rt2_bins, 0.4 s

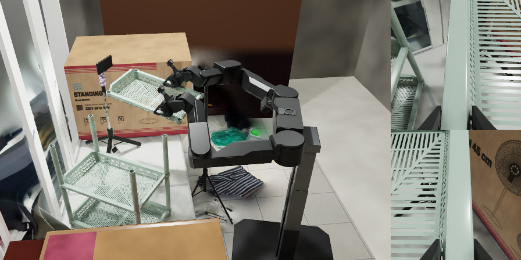R 727 -274 494, 83 -20 -51, -25 -97 -1, 26. L 713 -7 485, 83 -20 -52, -23 -97 1, 24. Base. Camera 311 1481 1422, 12 -82 -56, -99 -15 0

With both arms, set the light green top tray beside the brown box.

0 119 103 56 129 130 130 255 117 103 58 131 129 129 255 128 128 128
